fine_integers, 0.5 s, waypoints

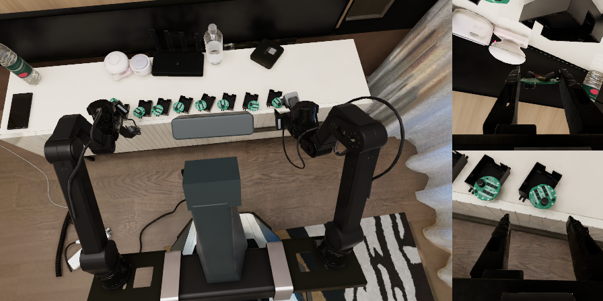R 422 -254 247, 79 15 -59, 18 -98 0, 54. L 515 363 221, 83 17 -53, -39 86 -34, 42. Camera 33 -22 1073, 30 -1 -95, -9 -100 -1
42200,-25415,24656,-27183,-2467,-13818,5363,51530,36279,22129,-6434,20320,-1176,4180

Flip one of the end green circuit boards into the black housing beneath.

42236,-25435,24652,-27205,-2398,-13819,5441,51679,36318,22592,-12962,17432,-6731,3494
